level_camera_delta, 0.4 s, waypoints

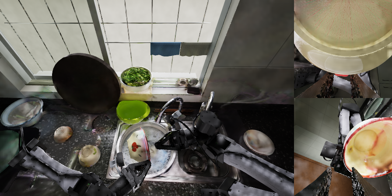R 34 499 216, -95 1 -30, -13 88 45, 33. L -9 556 168, 77 5 64, 6 -100 0, 29. Camera 832, -1 74 67, 100 2 0

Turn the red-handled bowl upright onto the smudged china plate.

R500497506501504501501 L499487498499501495471
